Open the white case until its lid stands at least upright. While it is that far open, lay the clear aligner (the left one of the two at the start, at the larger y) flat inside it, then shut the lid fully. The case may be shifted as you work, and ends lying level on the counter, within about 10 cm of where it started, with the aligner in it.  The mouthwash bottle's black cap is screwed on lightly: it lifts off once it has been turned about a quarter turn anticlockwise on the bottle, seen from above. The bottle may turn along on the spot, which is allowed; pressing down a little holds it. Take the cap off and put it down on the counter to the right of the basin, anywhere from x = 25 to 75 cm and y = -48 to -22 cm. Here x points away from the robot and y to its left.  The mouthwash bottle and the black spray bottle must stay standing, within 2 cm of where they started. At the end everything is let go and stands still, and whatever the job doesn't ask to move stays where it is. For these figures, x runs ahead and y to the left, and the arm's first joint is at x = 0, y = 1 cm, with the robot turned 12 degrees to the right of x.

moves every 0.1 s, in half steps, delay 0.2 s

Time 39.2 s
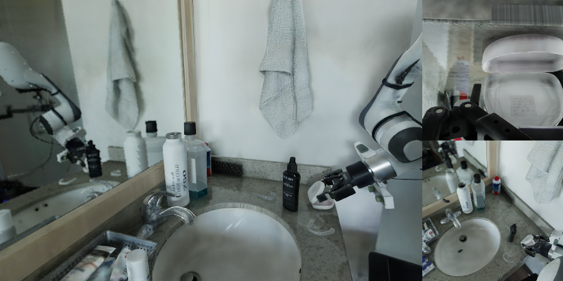C516 R581596421421556525470500405080e621460340

R500500502500500500483
R500500502500500500483
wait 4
R504492500496500490490
R508484500494500478490
R506480498490500466490
R500476498488498460490
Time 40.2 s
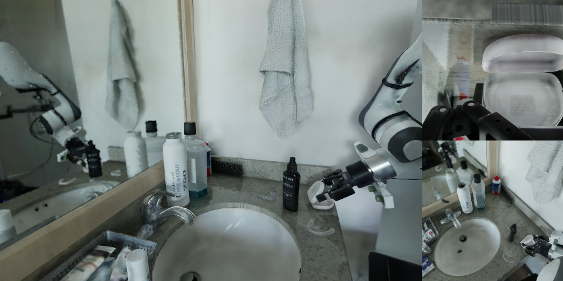C516 R582596421423559524470500405080e620460338

R492480494488498458490
R490486492488500458490
R492494492486500460490
R494502488486502460490
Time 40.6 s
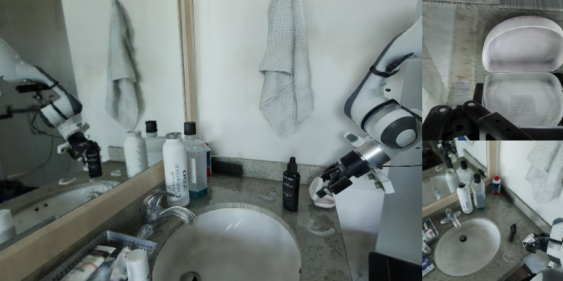C516 R582593422436574520471501404080e617458332

R496506490486502460490
R496506490488502460490
R496506492488502460490
R494504494488502460490
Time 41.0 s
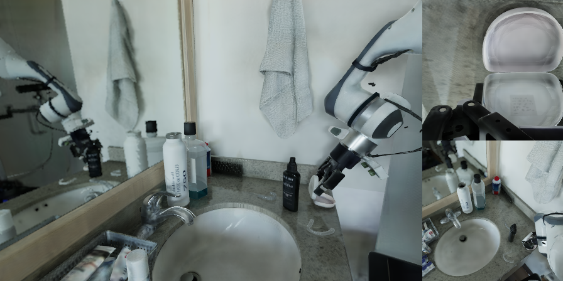C516 R582593422453587514471500404080e614457328

R494504494488502462490
R492504496488502462490
R488506500490502468490
R484508504492502472490
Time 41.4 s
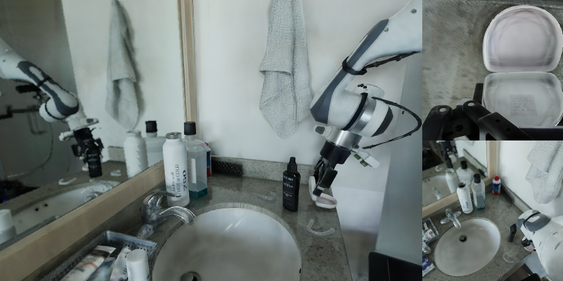C516 R581593421472596508471500404080e613457327

R482514504494502482490
R480520504494500492490
R480524504494500498490
R486524504
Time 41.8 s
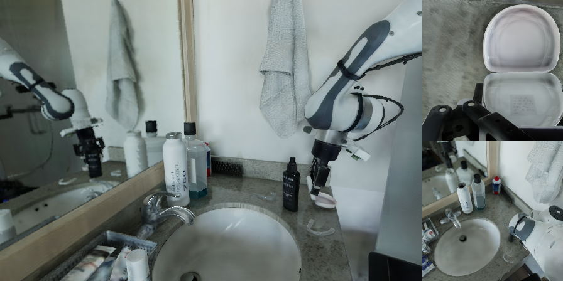C516 R580593421484598507470502405080e612457328

R488520504
R490516504
R490514504
R490512504
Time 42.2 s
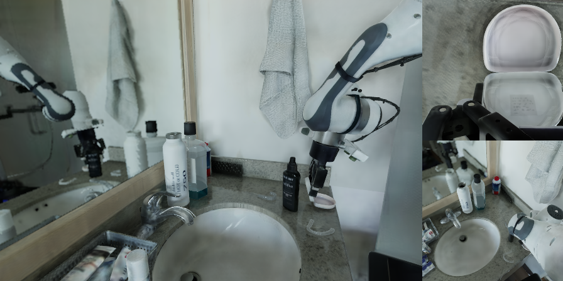C516 R579594422484598506470501405080e612457329

R492512504
R494510502
R498506502
hold
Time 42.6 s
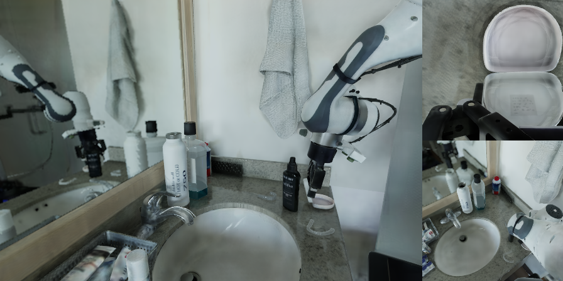C516 R578596422484599505470500404080e612458331

R504500500
R506500498
R504500498
hold
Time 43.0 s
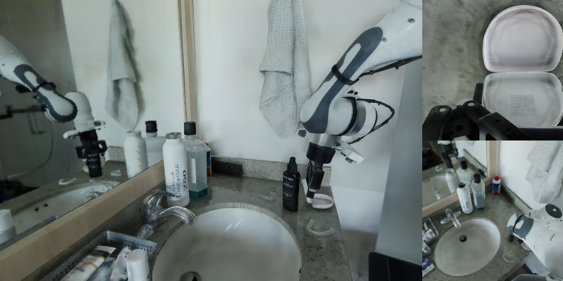C516 R578596422484599505470500405080e612458332

hold
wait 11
R502500496500500498514
R502500496500500498507
R500500498500500500507
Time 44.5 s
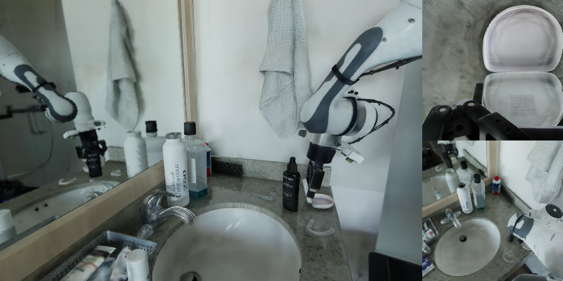C516 R578596422484599505470500404080e612458332

R500498500
R498494504
R498494506
R498494506
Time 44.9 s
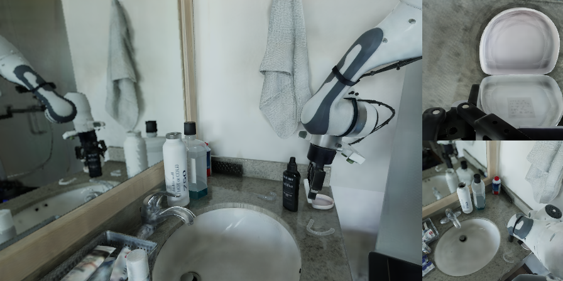C516 R578597422484599504471500404087e612458332

R498494506
R498494504
R498494504
R498496502
R516482496
R532466488
R558448474
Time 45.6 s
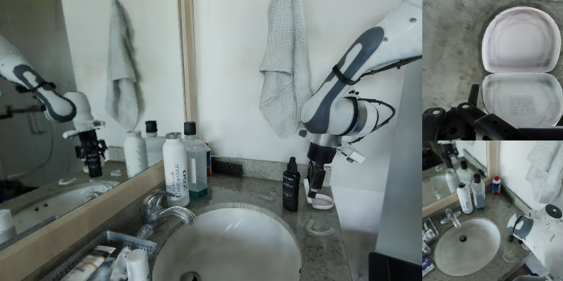C516 R579596422484599505471501404087e612457330

R580436457
R559446430496504498500
R529460406496510494500
R497476392496514492500
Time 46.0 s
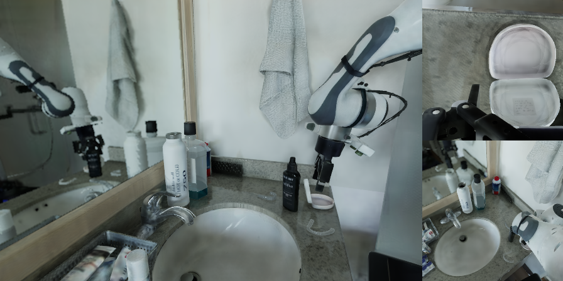C516 R587588421485599506467501405087e613456322

R475490386494522490460
R465496386494526490460
R461500392494528488460
R457506398492528488460
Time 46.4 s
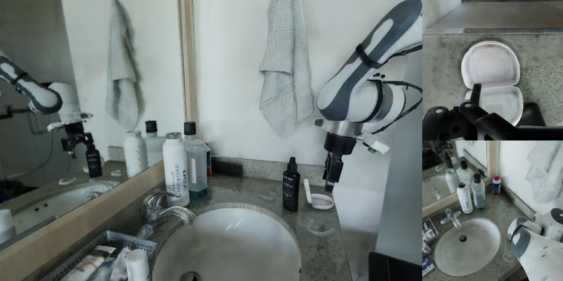C516 R585586408489599505459500409074e612455309

R453510404492530488462
R453512412492528490472
R466510434494520492481
R470510446494516494491
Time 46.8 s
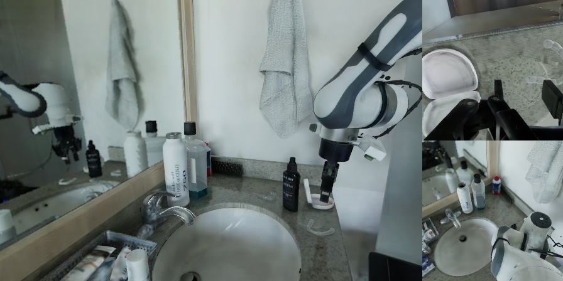C516 R577587395495600504446500416036e609455300

R474510456496514494500
R474510458494512496500
R474510462494510496500
R478508466496508496500
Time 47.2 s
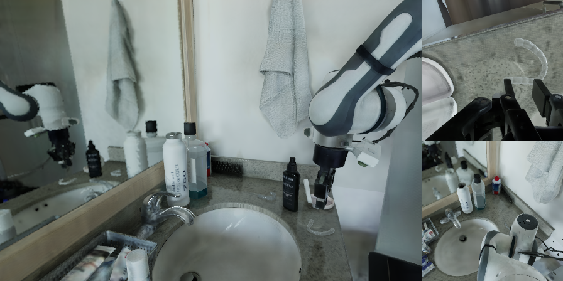C516 R572588389497600503439501420027e608456296

R480508470496508496500
R484508470496506496500
R484508472496506496500
R484508472496504496500
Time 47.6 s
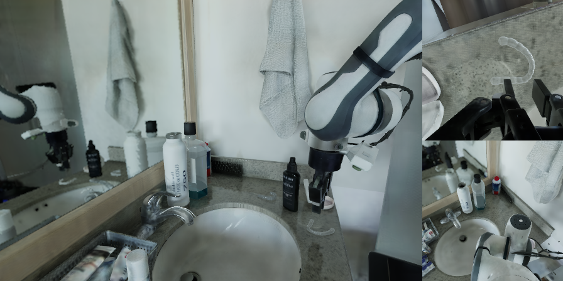C516 R569589386499600502436501423027e608456295

R486506472494504498500
R490506476494502498500
R494504480
R496504484
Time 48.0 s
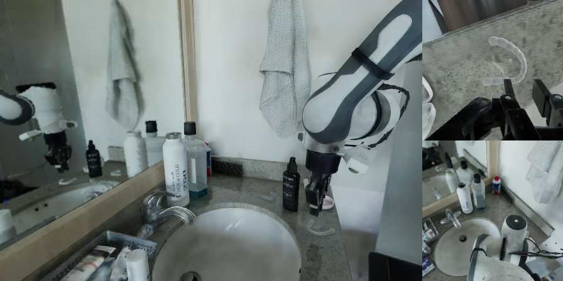C516 R568590385499600502434501425027e607456295

R496504484
R496504484
R496504484
R496502488
R498500494
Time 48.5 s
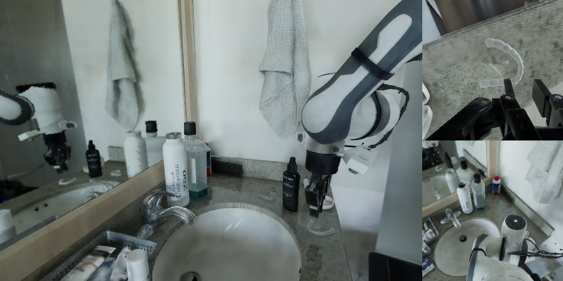C516 R567590383500600500434500425027e607456295

hold
hold
R502498504
R502498504
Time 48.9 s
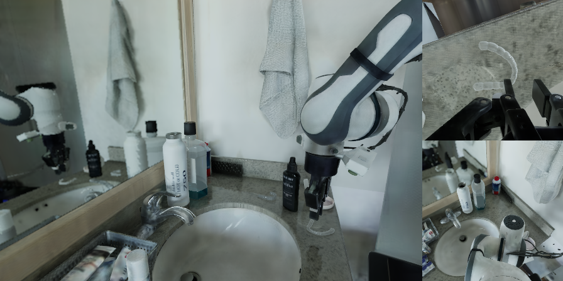C516 R567591382500600499434500425027e607456295

R502498504
R502498504
hold
hold
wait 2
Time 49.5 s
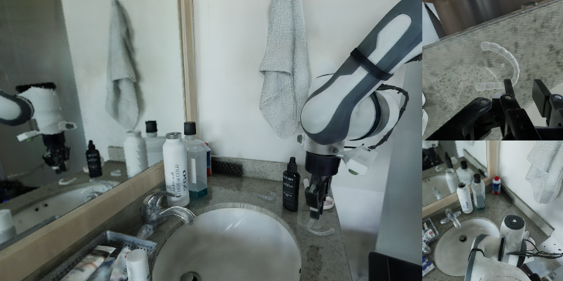C516 R567590383500600500434500425027e606456295

R498520500
R498536500
R498548500500496500500
R498554502
R498552502
R500548504
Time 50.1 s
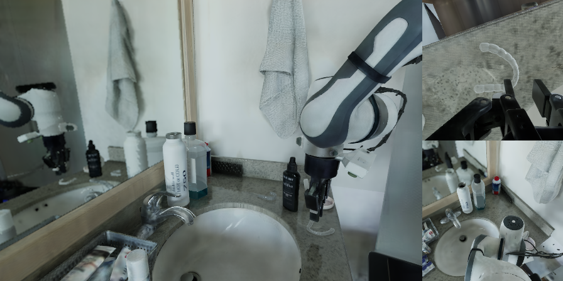C516 R567593382501600499435500424027e606456297

R500538506
R502536506
R502534506
R502532504
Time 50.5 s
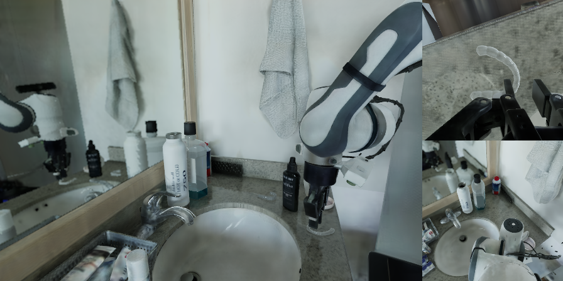C516 R567598382500600498435499424027e605456302

R502530504
R502530504
R502526504
R502522502
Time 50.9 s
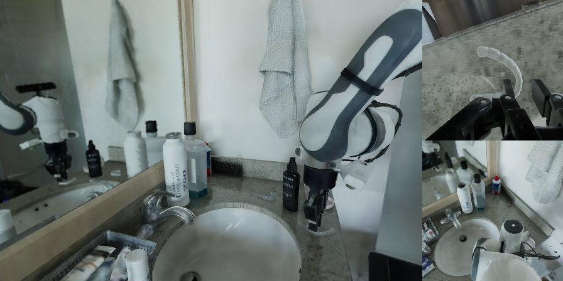C516 R567600382500600498435499424027e605455305

R502518502
R502516502
R502514504
R502514504
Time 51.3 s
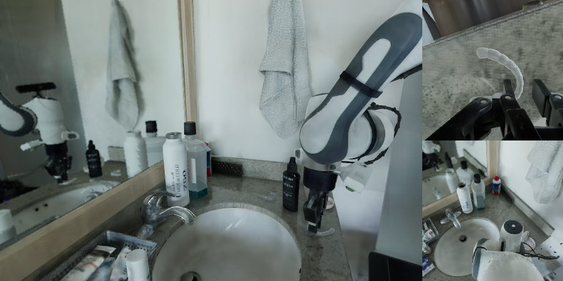C516 R567601382500600498435498424027e605455307

R500514502
R500510500
R500506500
hold
